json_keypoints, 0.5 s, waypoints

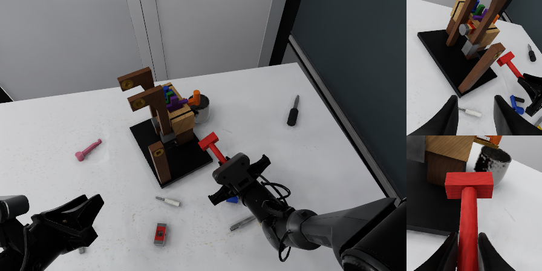R 375 -160 92, 88 24 -41, 38 -88 29, 15. L 268 120 224, 76 -49 -42, -29 -84 46, 31. Camera 81 -54 646, 57 -9 -81, -16 -99 0
{"right": {"points": [269.4, -189.0, 141.6, 368.2, -144.6, 87.1, 381.5, -175.8, 97.3]}, "left": {"points": [175.8, 179.0, 273.7, 260.0, 98.6, 235.2, 275.0, 141.4, 212.0]}}

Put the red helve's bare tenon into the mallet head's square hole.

{"right": {"points": [202.7, -163.8, 163.5, 298.1, -103.2, 121.9, 308.9, -116.2, 132.5]}, "left": {"points": [203.0, 146.1, 292.0, 282.2, 67.7, 240.7, 281.7, 106.3, 206.6]}}
